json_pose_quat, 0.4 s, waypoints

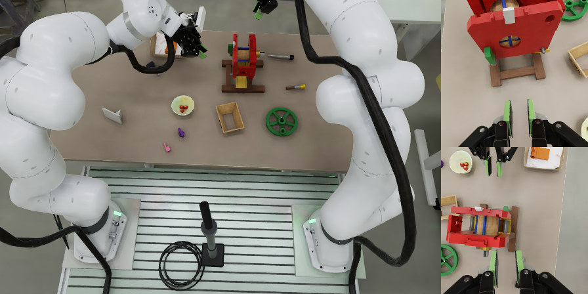R 613 -116 266, -15 34 -93, 99 13 -11, 26. L 543 65 140, -4 -62 -79, -100 6 1, 25. Camera -204 -17 1076, 38 0 -92, 4 -100 1
{"right": {"position": [0.613, -0.116, 0.266], "rotation": [0.173, -0.655, -0.731, -0.080], "gripper": 0.026}, "left": {"position": [0.543, 0.065, 0.140], "rotation": [0.241, 0.650, -0.686, 0.223], "gripper": 0.025}}

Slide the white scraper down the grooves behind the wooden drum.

{"right": {"gripper": 0.025}, "left": {"position": [0.457, 0.206, 0.119], "rotation": [0.165, 0.615, -0.766, 0.095]}}
